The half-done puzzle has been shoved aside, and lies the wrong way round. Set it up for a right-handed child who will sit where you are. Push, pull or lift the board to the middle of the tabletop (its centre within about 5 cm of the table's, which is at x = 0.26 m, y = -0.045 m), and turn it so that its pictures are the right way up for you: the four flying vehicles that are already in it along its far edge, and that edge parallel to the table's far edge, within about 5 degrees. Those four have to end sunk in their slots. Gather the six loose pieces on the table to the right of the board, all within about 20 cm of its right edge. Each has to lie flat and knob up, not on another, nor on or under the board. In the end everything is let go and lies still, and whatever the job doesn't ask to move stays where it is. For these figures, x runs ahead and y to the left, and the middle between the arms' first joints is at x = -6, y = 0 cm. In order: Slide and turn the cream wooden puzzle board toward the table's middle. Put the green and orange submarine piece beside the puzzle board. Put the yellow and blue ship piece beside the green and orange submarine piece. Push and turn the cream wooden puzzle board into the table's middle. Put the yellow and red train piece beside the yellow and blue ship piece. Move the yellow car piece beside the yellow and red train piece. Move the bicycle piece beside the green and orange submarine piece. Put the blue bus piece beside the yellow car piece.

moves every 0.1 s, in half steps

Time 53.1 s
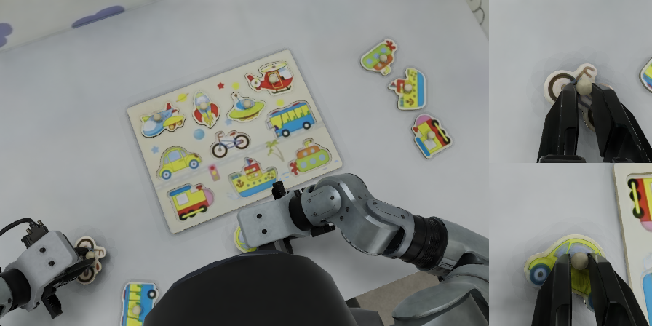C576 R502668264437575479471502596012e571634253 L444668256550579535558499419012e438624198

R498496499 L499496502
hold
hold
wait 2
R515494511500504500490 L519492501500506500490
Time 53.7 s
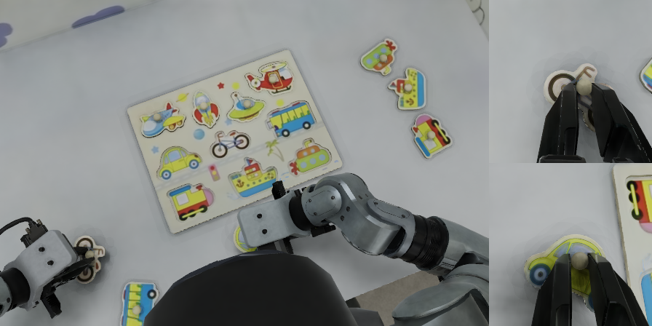C576 R502667264437575480471502596012e571634253 L444667257551579535558499418012e438624198

R528486522500508500490 L537484504500510500490
R558480548502518501490 L578478506500520500490
R577476566501524503490 L607480507498528499490
R598482583503528503490 L634486510500534500490
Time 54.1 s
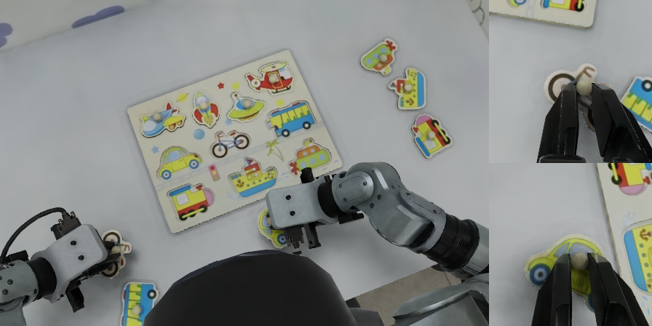C576 R513665271435575485481503598012e577630249 L457663259555579529546500411012e438624201

R602484594503530503490 L641496508498536499490
R607488598506532502490 L646506504496538500490
R609490599506534502490 L645512499494538500490
R613494598504534502490 L647516495493538501490
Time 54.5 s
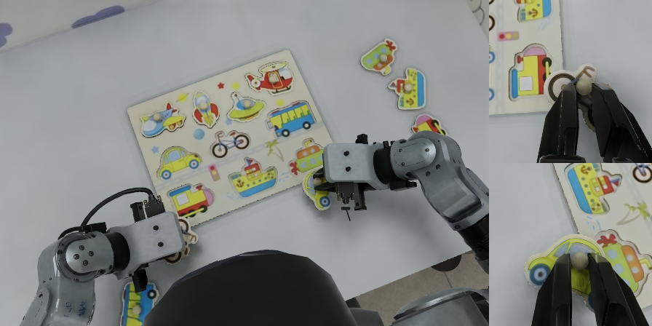C576 R531664286433574498499502600012e582626246 L482661262561578516525501403012e439629214

R616496597502534501490 L645518495493536501490
R612510589502532501490 L636528495494536504490
R607522583503532499490 L627540496493534506490
R577538555503522499490 L584556496495522507490
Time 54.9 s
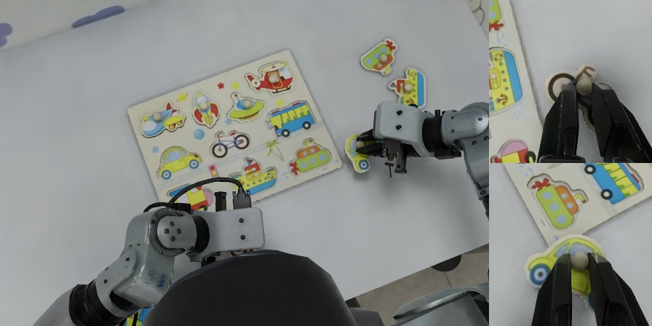C576 R548666301433573510517502599012e582625249 L506665263563578501504499400012e447636231

R550550531501514498490 L545566497498512506490
R527548509499506497490 L513556499500506504490
R517540501 L514538502504506502490
R512522498e501494507 L510518502
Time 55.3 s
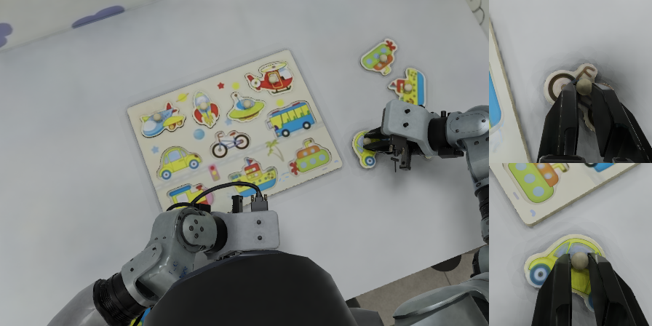C576 R551673303433573513521502598012e579627251 L508674262561579498501497400012e451638232

R508510501e505492504 L508508501
R506500502 L507500503
R506500502 L508498501
R506500502 L510498502
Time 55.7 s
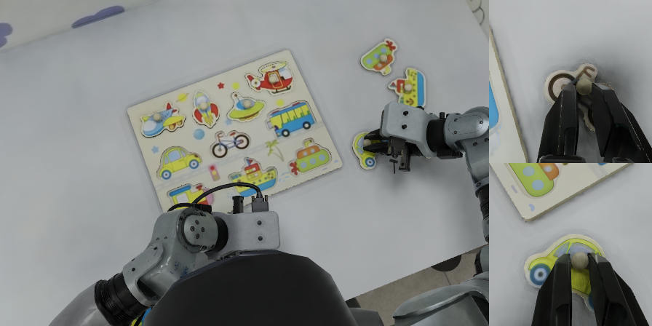C576 R552674303434574512520502598012e579626252 L509674262561579498501497400012e451638232

R506500502 L510498502
R506500502 L506498502
R504500502
hold
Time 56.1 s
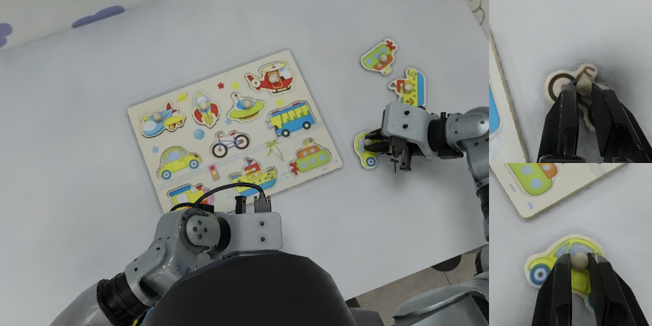C576 R552674303434574513521502598012e580626252 L509674262561579499500498400012e451639232

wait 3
R502496501500500500529 L500496500500500500529
R502494501500500500529 L500494500500500500529
R500490500500500500522 L501488498500500500522
R497488501 L501482498
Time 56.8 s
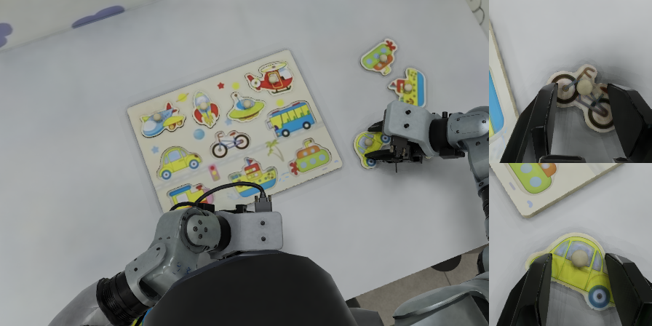C576 R553674303435575513521502598039e580625252 L509673263561580499500499400039e451638233

R497468501 L486452498499494497500
R497450501 L471424497499488497500
R475436481502488501500 L430430493497470497500
R451434462503478503500 L394452489497454497500
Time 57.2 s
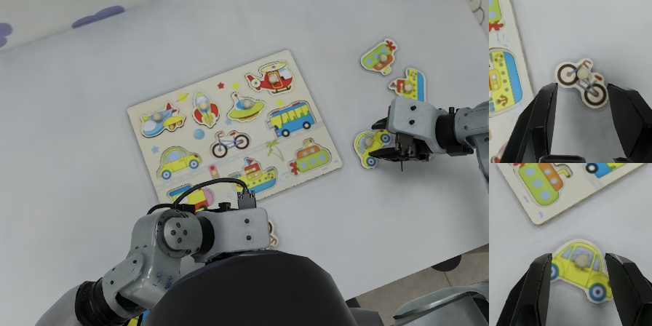C576 R551666301435575510518502598039e583622250 L502663262561579506511499401039e447636230

R428452442503466503500e519472484 L369474487500446496500
R417472433503462503500e513480490 L369476494504446495500
R413492427501460503500 L367478502508446497500
R412504420498460504500 L364478505510446497500
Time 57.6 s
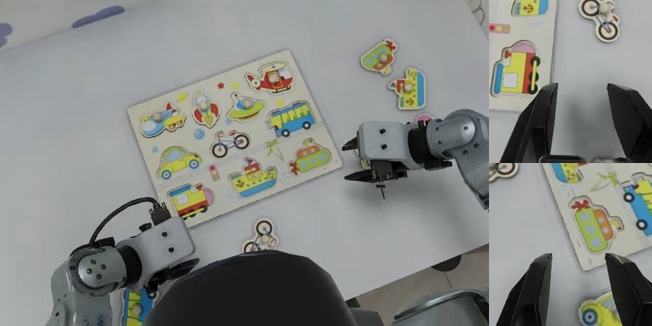C576 R538662290433574496496502600039e585619248 L480662259558578525543496410039e441632208

R415506422499460502500 L360480503510444497500
R418508421500460500500 L354482503509444499500
R418510421502460501500 L353482500508444501500
R419512419500458500500 L354484496506444500500
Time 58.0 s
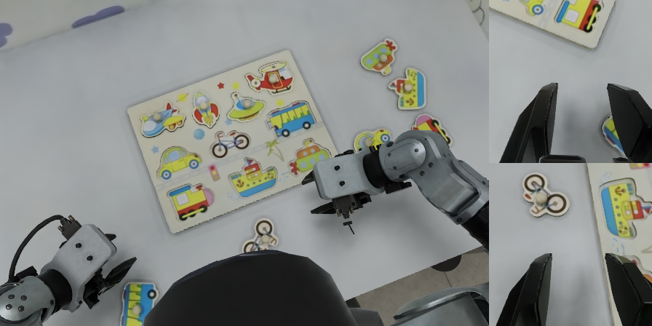C576 R523663277435573480473502596039e583622250 L456660258547576545571499429039e443630195

R425512424501462498500 L359488492504444500500
R433510427501464498500 L362490489503446497500
R451510441501474498500 L388492489503456497500
R463508454500480500500 L414494488501466498500
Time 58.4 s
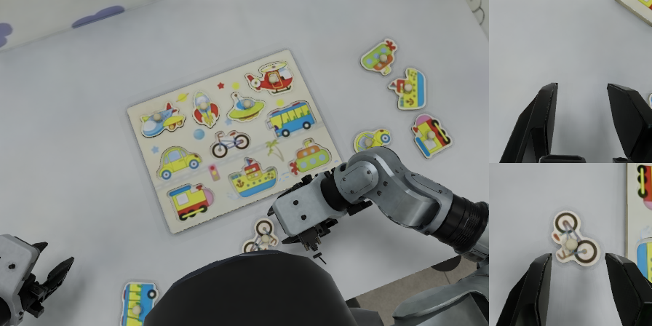C576 R513664266440574469455502589039e579626254 L435659257532574559588500453039e444629193

R480506475500488500500 L454496492501482498500
R488502487500494500500 L479498493498492499500
R495500496 L493498495
R494498498 L495498496
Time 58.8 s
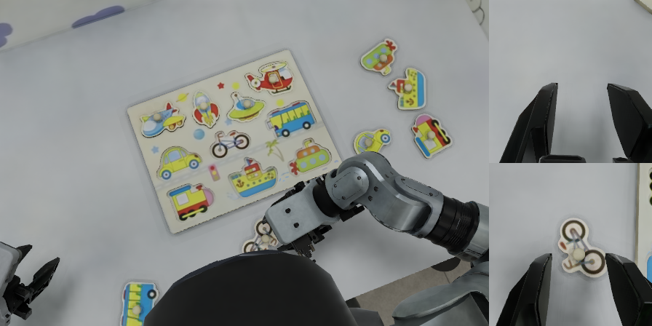C576 R511665264442574467453503588039e578627255 L431659257529574561590499457039e444629193

R494498498 L495498496
R495498496 L496498494
R496498498 L500498496
hold
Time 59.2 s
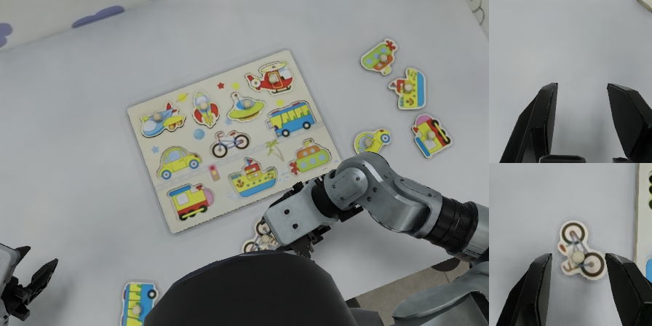C576 R511664264441574467452502588039e577627255 L431658257529574560591499458039e444629193

hold
hold
hold
R496518498
R494534500
